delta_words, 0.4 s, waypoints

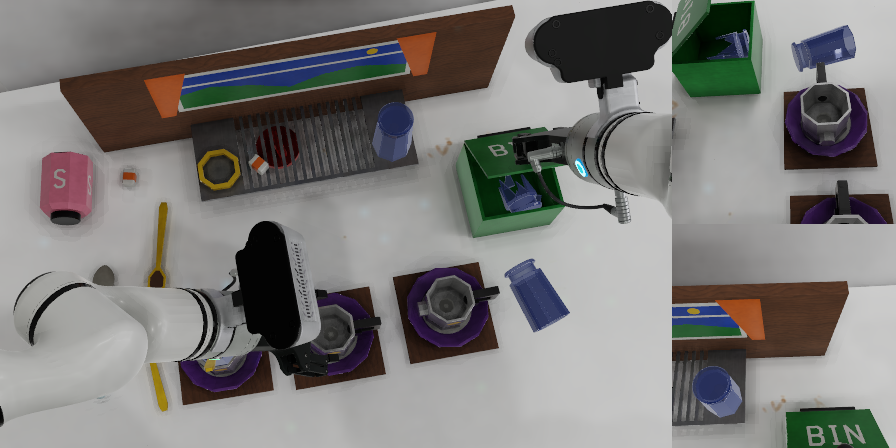R 198 738 307, -7 90 42, 98 -1 18, 28. L -17 844 146, 49 86 14, 18 5 -98, 59. Camera 929, 0 96 29, 100 0 0

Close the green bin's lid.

R left 2 up 1 away 9 tipnear 15 tipright 2 open 1 L right 0 tipaway 0 open 1
